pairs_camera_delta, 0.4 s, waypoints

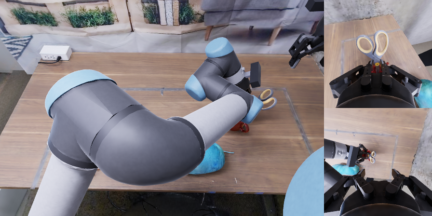R 419 -126 622, 0 58 81, 100 -6 5, 85. L 333 -12 820, 57 60 56, -27 79 -56, 23. Camera 795, 0 -58 -81

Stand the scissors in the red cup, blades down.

R: position x=+0 y=+0 z=+0 grip=+1 | L: position x=-6 y=+15 z=+20 rotation rx=-0.3 ry=-0.2 rz=+0.1 grip=-23
